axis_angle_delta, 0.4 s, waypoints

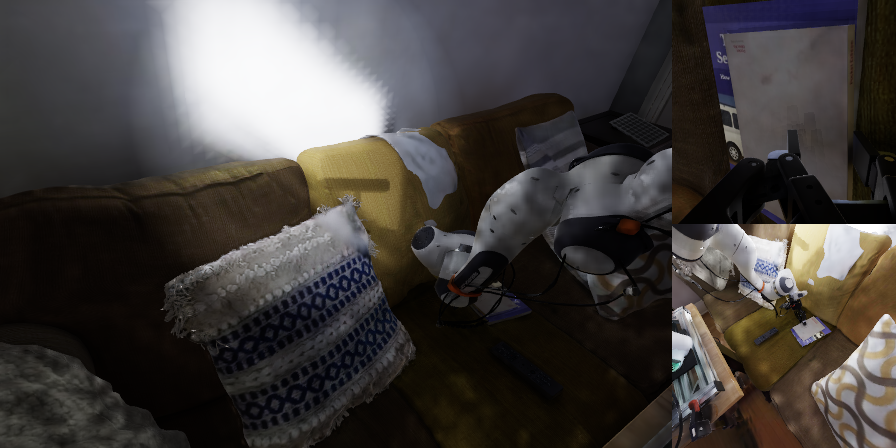R 590 -115 166, -13 -65 -75, 14 74 -66, 41. Camera 71 738 999, 69 -45 -56, -50 -86 8

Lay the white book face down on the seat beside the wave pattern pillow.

position: 0.3 -0.5 -0.3; rotation: -0.85 -0.06 0.52 1.2; gripper: 4.2
